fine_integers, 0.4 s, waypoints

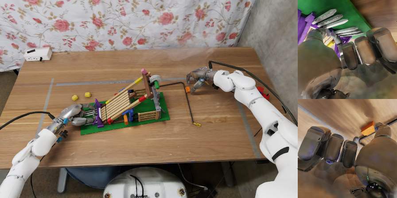R 689 -277 30, 1 11 -99, -100 -4 -1, 46, tips -49 -137 241, -47 -194 242, -19 -148 138, 2 -149 134, 22 -157 126. L 545 232 26, 13 -66 -74, 98 19 1, 21, tips -70 153 225, -69 182 225, -35 155 127, -17 158 124, 2 165 116. Camera 33 -8 896, 56 -3 -83, -6 -100 0
68894,-27711,2991,-22032,21195,1071,4627,-4938,-13684,24139,-4667,-19409,24215,-1859,-14751,13826,232,-14920,13376,2232,-15656,12606,54451,23236,2591,15998,19208,-6042,2140,-7038,15296,22469,-6933,18246,22491,-3512,15495,12730,-1666,15819,12368,164,16473,11630

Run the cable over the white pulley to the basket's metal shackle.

68658,-27238,923,-22173,21110,1202,4053,-4807,-13950,24096,-4549,-19116,24177,-1855,-14744,13834,225,-14934,13360,2225,-15670,12594,54294,24129,3648,16053,19318,-6056,2389,-7038,15296,22469,-6933,18246,22491,-3512,15496,12730,-1666,15819,12368,164,16473,11630
